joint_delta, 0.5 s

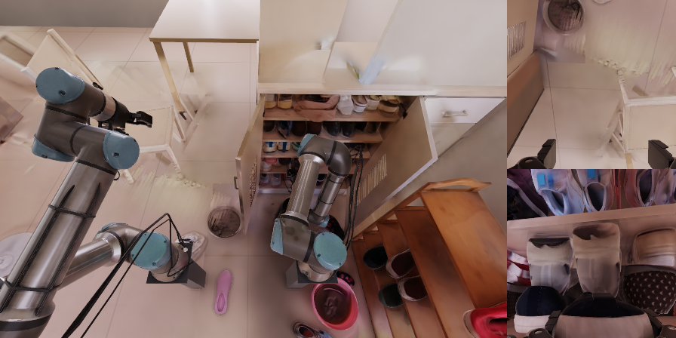R joints 70 -7 121 -275 -79 -3, 575 -327 140, 94 -15 -31, 16 99 0, 78. L joints 73 -127 111 -103 -83 -17, 371 368 697, 50 -2 -87, -3 100 -3, 87. Camera -181 -34 1244, 56 -1 -83, 0 -100 1

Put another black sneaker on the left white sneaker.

R507503375605518499460 L500500500500500500501
